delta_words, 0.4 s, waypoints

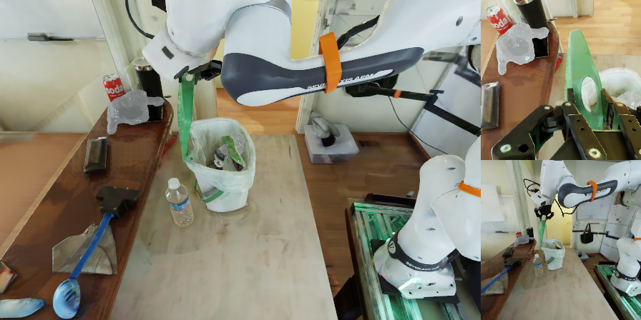R -126 285 580, -25 72 65, 97 21 15, 33. Camera 726, 0 69 72, 100 0 0

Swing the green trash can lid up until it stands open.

R left 30 down 3 near 1 tipaway 1 cw 1 tipright 7 close 33
